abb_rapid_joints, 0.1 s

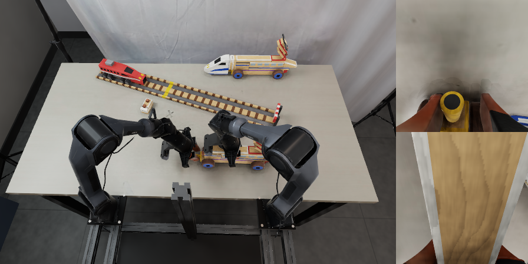R joints 37 98 -54 -11 64 -40, 202 -162 74, 0 -30 -95, 100 -2 0, 31. L joints -44 108 -51 -55 30 -86, 215 -13 27, -2 -51 -86, 100 0 -3, 35. Camera -192 -49 903, 50 3 -86, 3 -100 -2
T_ROB_R: MoveAbsJ [36.5,98.2,-53.9,-11.2,64.1,-39.5], vmax, fine, tool0;
T_ROB_R: g_MoveTo 31.3;
T_ROB_L: MoveAbsJ [-44.4,107.6,-51.4,-55.3,30.0,-86.1], vmax, fine, tool0;
T_ROB_L: g_MoveTo 35.0;

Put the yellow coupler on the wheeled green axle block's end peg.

T_ROB_R: MoveAbsJ [36.1,98.3,-53.1,-12.5,63.7,-40.4], vmax, fine, tool0;
T_ROB_R: g_MoveTo 17.6;
T_ROB_L: MoveAbsJ [-44.6,105.9,-50.7,-53.6,31.5,-86.3], vmax, fine, tool0;
T_ROB_L: g_MoveTo 36.5;
